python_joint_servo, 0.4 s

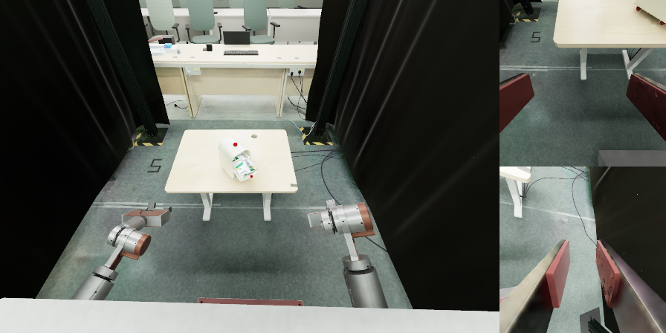R joints 107 -96 -104 -100 -35 91 1, 468 -323 280, 51 -43 -74, -5 -88 48, 23. L joints -80 -89 103 -101 15 45 -20, 540 424 160, 72 0 -69, 1 -100 1, 84. Torso joints 168. Base. Camera 62 2 978, 68 1 -73, 2 -100 0
right.servo_j([1.871, -1.675, -1.816, -1.754, -0.608, 1.583, 0.011])
right.gripper.move(0.023)
left.servo_j([-1.391, -1.549, 1.798, -1.754, 0.256, 0.793, -0.342])
left.gripper.move(0.084)
torso.move(0.168)
base.move(0.000, 0.000, 0.000)

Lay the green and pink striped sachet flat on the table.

right.gripper.move(0.021)
base.move(0.018, 0.000, 0.034)
